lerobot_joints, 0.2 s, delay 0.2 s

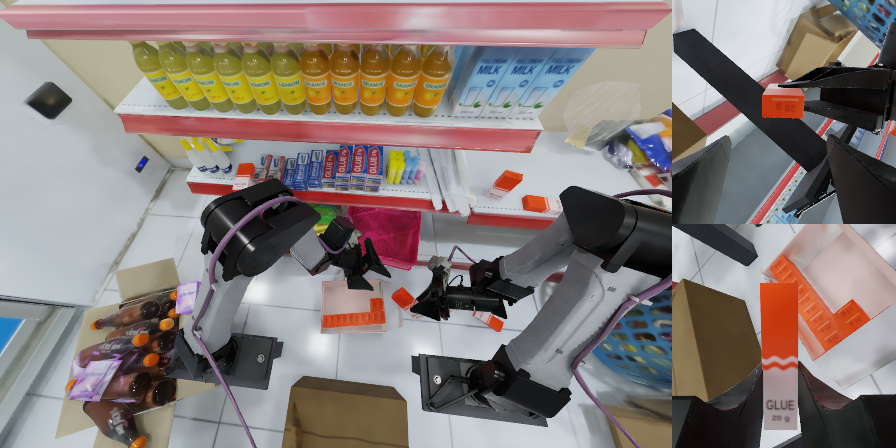R joints -17 135 32 -13 -61 -78, 156 -182 307, 6 89 -45, 74 -34 -58, 21. L joints -38 135 47 37 42 -74, 213 -74 340, -5 -82 -57, 38 -55 75, 72. Camera 58 4 976, 45 8 -89, 10 -99 -4
{"right_j1.pos": -17.4, "right_j2.pos": 134.8, "right_j3.pos": 31.9, "right_j4.pos": -12.8, "right_j5.pos": -60.6, "right_j6.pos": -78.4, "right_grip.pos": 25, "left_j1.pos": -38.1, "left_j2.pos": 134.5, "left_j3.pos": 47.0, "left_j4.pos": 37.0, "left_j5.pos": 42.4, "left_j6.pos": -74.5, "left_grip.pos": 83}

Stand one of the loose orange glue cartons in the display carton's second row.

{"right_j1.pos": -17.5, "right_j2.pos": 134.5, "right_j3.pos": 32.6, "right_j4.pos": -13.4, "right_j5.pos": -61.2, "right_j6.pos": -78.8, "right_grip.pos": 18, "left_j1.pos": -39.7, "left_j2.pos": 138.4, "left_j3.pos": 49.7, "left_j4.pos": 40.4, "left_j5.pos": 40.4, "left_j6.pos": -76.5, "left_grip.pos": 83}
